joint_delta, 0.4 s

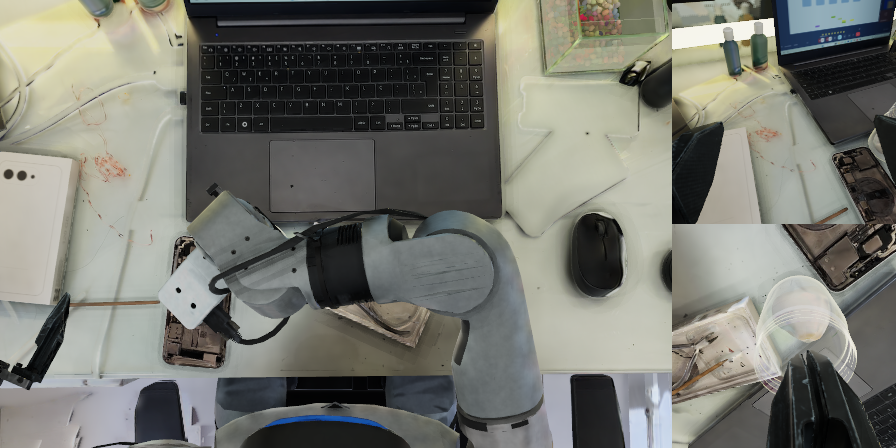R joints -120 -11 84 1 38 51 69, 203 80 95, -2 -1 -100, 71 70 -2, 0. L joints 15 46 93 -44 -38 81 -79, 166 283 188, 89 -37 -28, -37 -93 4, 82. Camera 161 6 862, 9 -1 -100, 0 -100 1

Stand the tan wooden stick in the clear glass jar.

R558540534496483511434500
